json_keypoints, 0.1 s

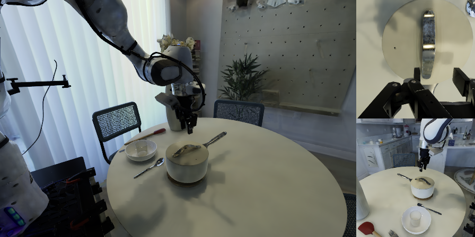R 603 -44 244, 10 0 -100, 7 100 0, 46. Camera 188 -584 584, 52 76 -39, 82 -57 -2
{"arm": {"points": [591.5, -43.9, 363.4, 600.8, -77.1, 243.9, 605.1, -11.4, 244.1]}}

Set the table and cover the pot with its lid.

{"done": true}
